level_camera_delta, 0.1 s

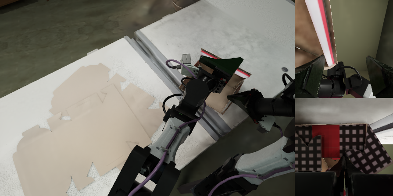R 309 620 318, -49 78 39, -63 -1 -77, 0. L 263 477 353, 63 -14 77, -9 -99 -12, 78. Camera 685, 0 89 46, 100 0 0

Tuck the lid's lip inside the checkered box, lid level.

R501502499499500498500 L500500500500500500501
